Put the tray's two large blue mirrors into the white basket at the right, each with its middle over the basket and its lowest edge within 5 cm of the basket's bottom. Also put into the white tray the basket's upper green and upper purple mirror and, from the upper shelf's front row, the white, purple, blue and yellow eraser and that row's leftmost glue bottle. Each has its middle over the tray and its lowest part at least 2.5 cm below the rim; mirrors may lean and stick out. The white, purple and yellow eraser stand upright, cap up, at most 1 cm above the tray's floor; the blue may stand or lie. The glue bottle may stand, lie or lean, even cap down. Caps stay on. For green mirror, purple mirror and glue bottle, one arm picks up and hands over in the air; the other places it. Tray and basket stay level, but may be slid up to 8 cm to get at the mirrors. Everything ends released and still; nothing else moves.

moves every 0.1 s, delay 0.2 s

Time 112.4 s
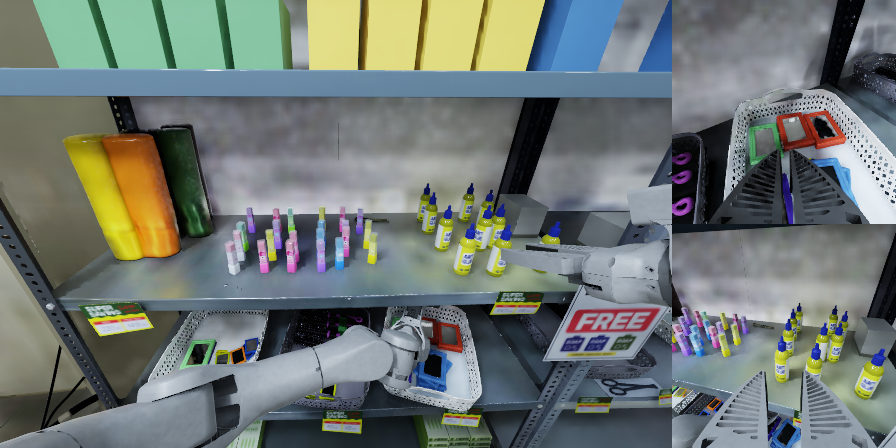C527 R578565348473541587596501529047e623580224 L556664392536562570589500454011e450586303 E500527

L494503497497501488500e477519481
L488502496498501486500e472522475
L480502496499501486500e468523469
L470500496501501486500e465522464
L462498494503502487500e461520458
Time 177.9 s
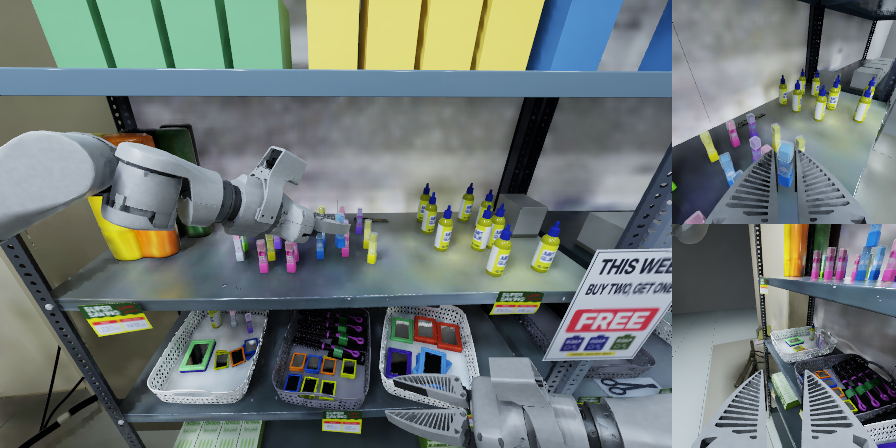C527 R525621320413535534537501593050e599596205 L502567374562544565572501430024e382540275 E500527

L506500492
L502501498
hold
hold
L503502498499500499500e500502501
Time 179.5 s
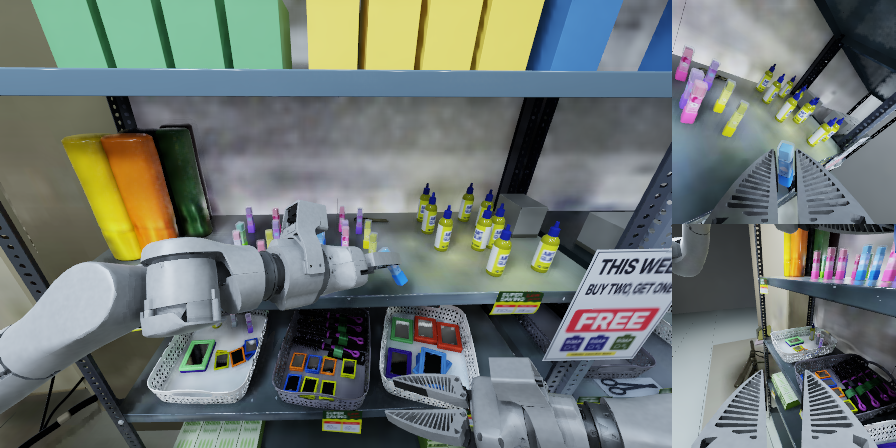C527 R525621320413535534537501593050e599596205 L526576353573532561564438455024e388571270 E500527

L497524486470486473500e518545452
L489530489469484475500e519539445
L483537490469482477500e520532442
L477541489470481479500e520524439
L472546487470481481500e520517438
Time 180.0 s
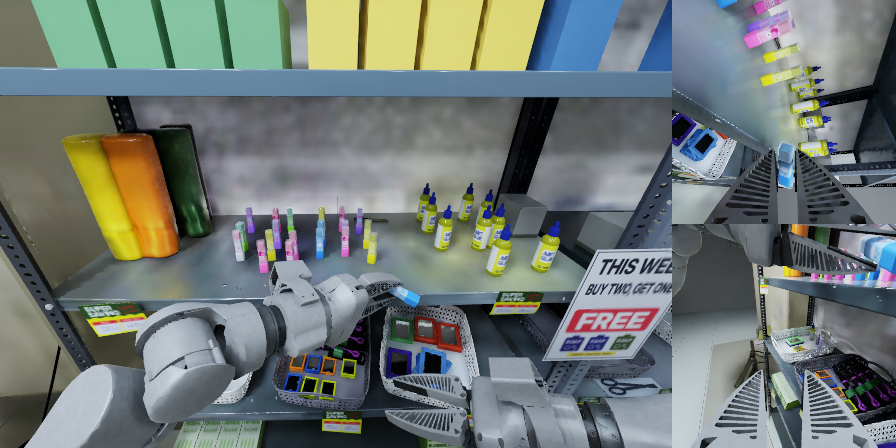C527 R525621320413535534537501593050e599596205 L525587346571528564531405507024e397592249 E500527

L471550484471482483500e520510439
L471550481473482486500e519504444
L472547479476483489500e517499450
L475542478480486491500e515495456
L478535480483488493500e512494464
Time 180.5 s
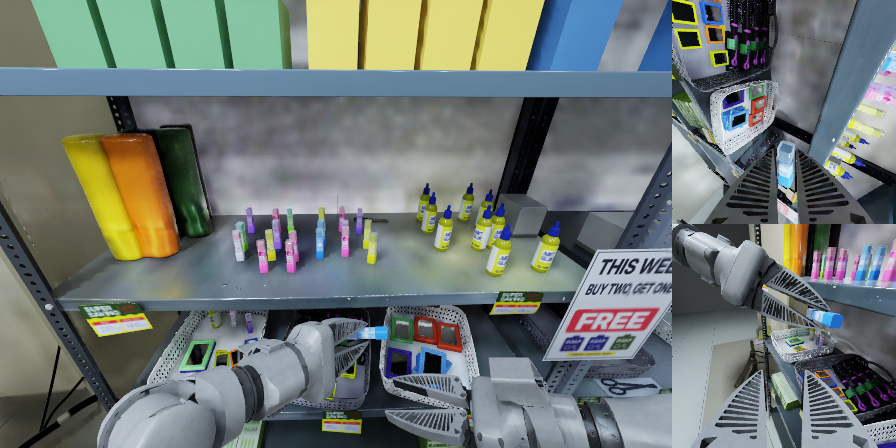C527 R525621320413535534537501593050e599596205 L512610340559541569492417556024e407599222 E500527

L485526483487491495500e509495475
L492515489493495497500e505496485
L497506495497498499500e502498493
hold
hold
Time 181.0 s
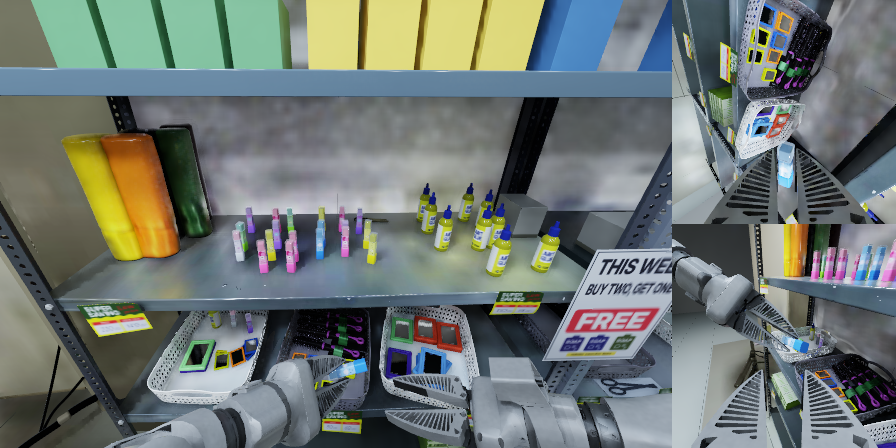C527 R525621320413535534537501593050e599596205 L503623332552552568476433570024e411597208 E500527

hold
hold
L498500503501500501500e500500500
L491504511503499503500e500501502
L481509522505497507500e501503505
L471512533508495511500e502506509
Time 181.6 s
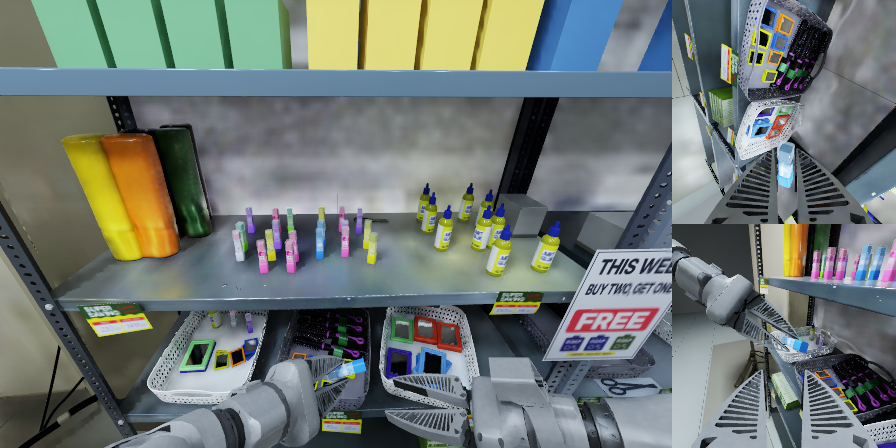C527 R525621320413535534537501593050e599596205 L502624333551552568475433570024e412597208 E500527

L463513542510495514500e503508513
L456515548511495518500e504509516
L450515553512494521500e505511519
L445513556513495523500e505511521
L442512557513496525500e505510523
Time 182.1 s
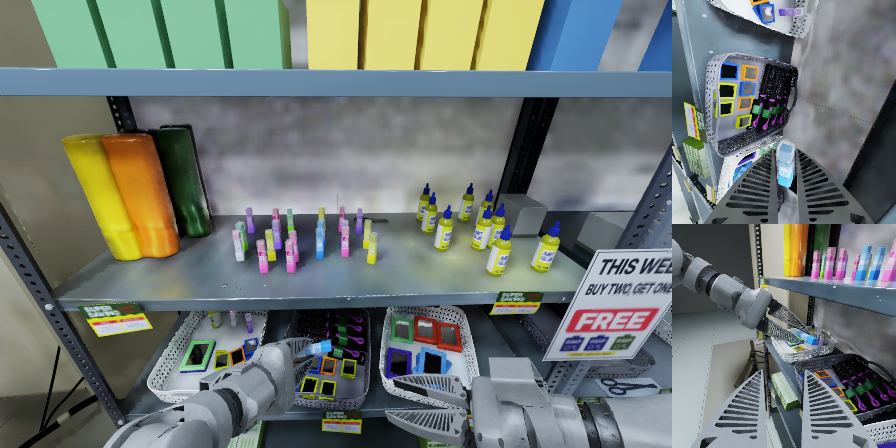C527 R525621320413535534537501593050e599596205 L483631352531551580489418556024e413601213 E500527

L442512555511496527500e505511526
L442512554509497529500e506511528
L443512552508498530500e507510530
L446515549506499530500e507509530
L448518545503500530500e506507531
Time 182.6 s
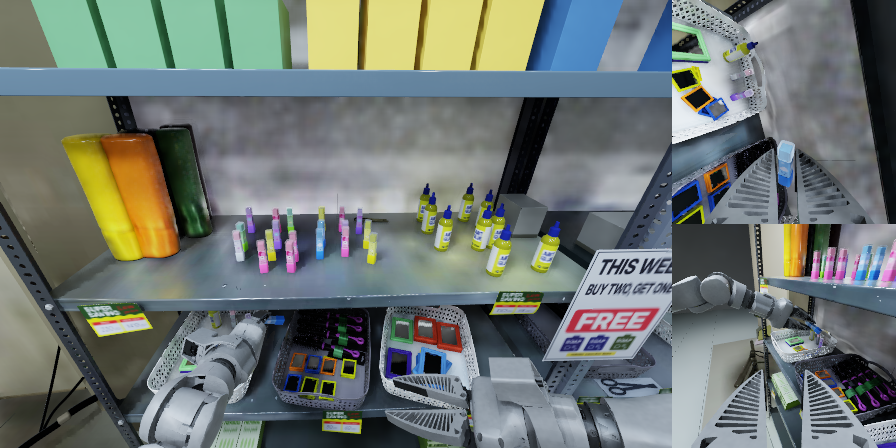C527 R525621320413535534537501593050e599596205 L451638380501542591530413539024e415606225 E500527

L451521542500501529500e506506532
L455525538497501528500e507505533
L459530533494502527500e507503533
L462532528492502524500e506502531
L464535523491502522500e506501530
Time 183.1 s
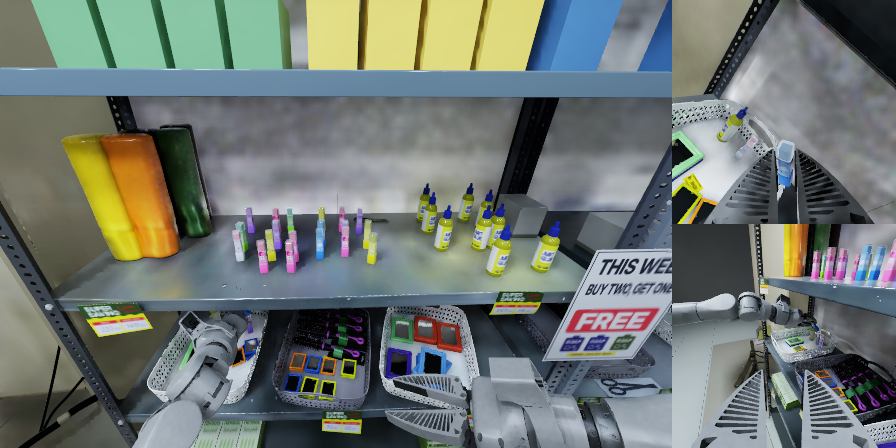C527 R525621320413535534537501593050e599596205 L424649401480535591572442538024e419609241 E500527

L467536519490503520500e506499528
L471536514489503517500e506498526
L475534509489503515500e505498524
L479531506489502512500e505497521
L482527503490502510500e504497519
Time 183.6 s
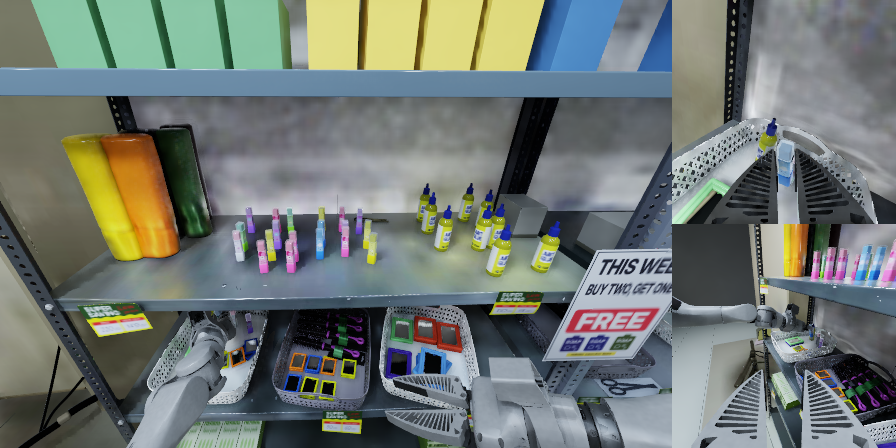C527 R525621320413535534537501593050e599596205 L406666410469541586589480541024e421609254 E500527

L487522502492502508500e503497515
L490517500494501505500e502498511
L495510500496500502500e502499507
L498504501e501499503
hold
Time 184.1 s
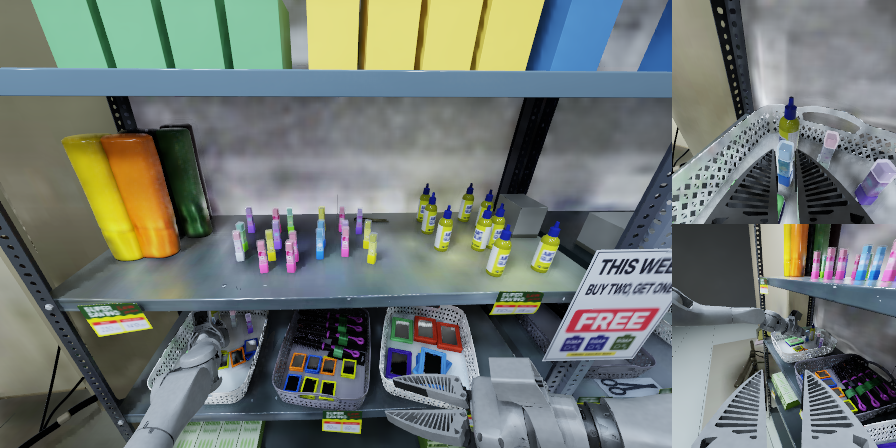C527 R525621320413535534537501593050e599596205 L398677410465548580591500540024e423608261 E500527

hold
hold
hold
hold
hold
hold
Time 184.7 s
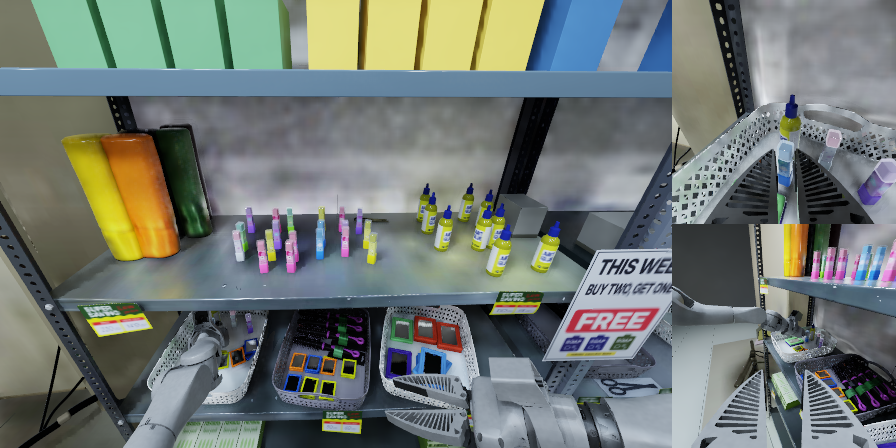C527 R525621320413535534537501593050e599596205 L397678411464549580591501541024e423608262 E500527

L501500500500501500521
L501500500500501500521
L499500499500500500513
hold
hold
hold
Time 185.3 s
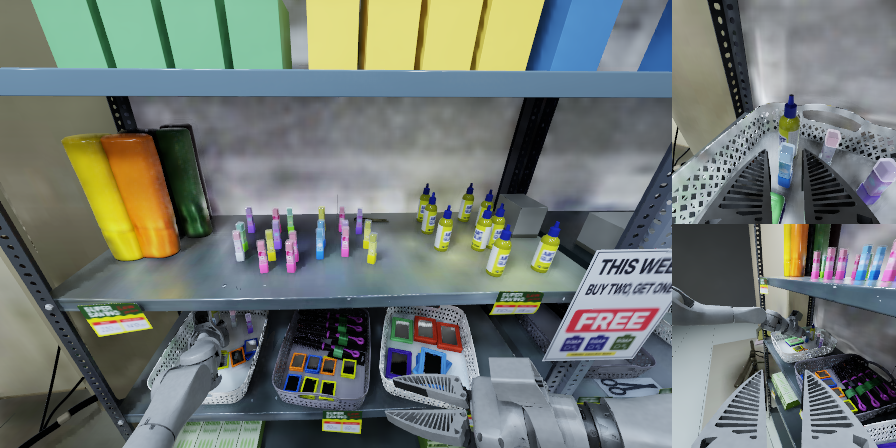C527 R525621320413535534537501593050e599596205 L398678411465549580592500540043e423608261 E500527

hold
L506488486
L512476472
L509486478
L504499491
L501502498
hold
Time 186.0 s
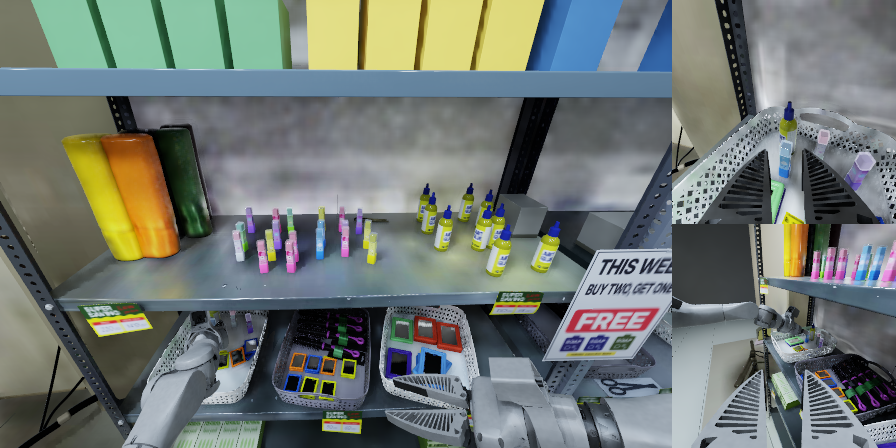C527 R525621320413535534537501593050e599596205 L401672404465549580592501540043e423610254 E500527

hold
L502501498500501499500e500500497
L509501494500504496500e497500490
L520500488500508492500e493500480
L530497481500512489500e490499470
L541490473500516487500e488497462
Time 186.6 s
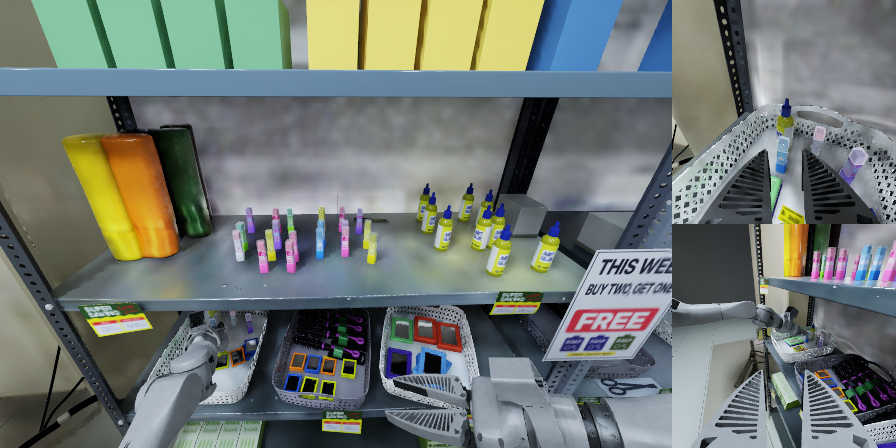C527 R525621320413535534537501593050e599596205 L403672402470550581593496536043e422609250 E500527

L553481463501520486500e485493455
L566471453501523485500e484489451
L577462441500526485500e483485449
L587454429500529486500e484481450
L593450416500531486500e484477451
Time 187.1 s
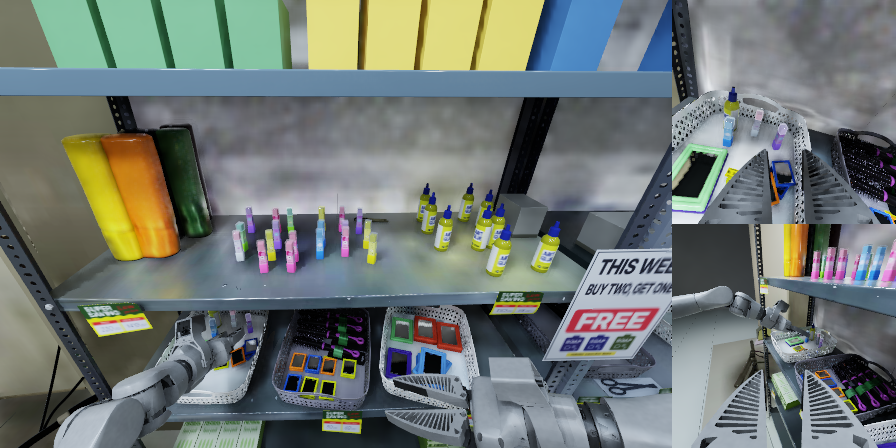C527 R525621320413535534537501593050e599596205 L430660386512550586596471503043e415606230 E500527

L594449406498531487500e485474455
L588451400497531489500e486473461
L579456401497529491500e488475467
L564464410496524492500e491477473
L546473428496518494500e493482481
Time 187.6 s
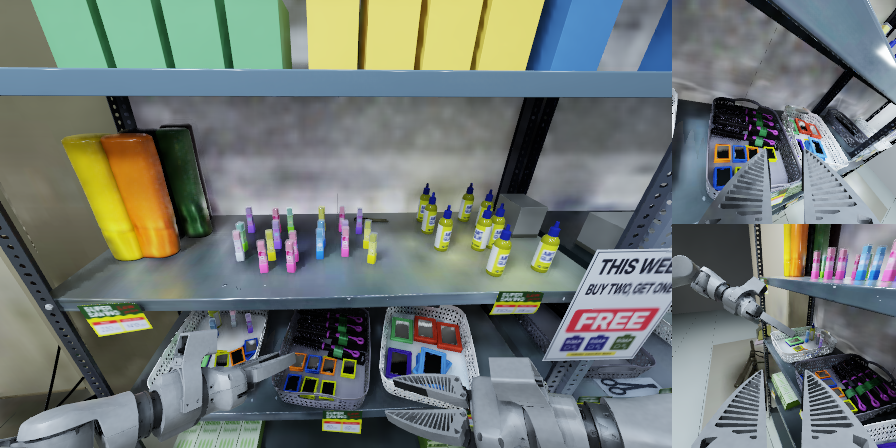C527 R525621320413535534537501593050e599596205 L476632343565541564574449456043e408595209 E500527

L527486455497511497500e496489489
L511495481498505499500e498496496
L502499496
L500499500
hold
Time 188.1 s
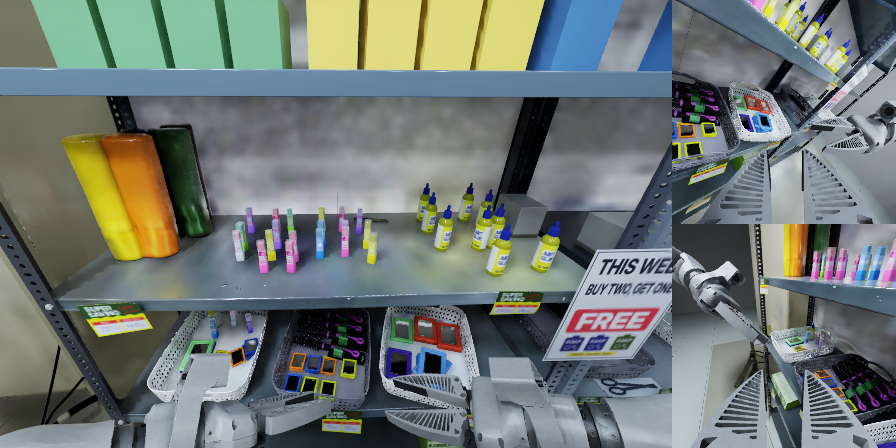C527 R525621320413535534537501593050e599596205 L493623319581538545559442444043e405589202 E500527

hold
L503497502501500499500e500501501
L508492507503501499500e498504507
L515484514505502499500e496508518
L522476521507504498500e493511529
L528469525509505498500e491512539
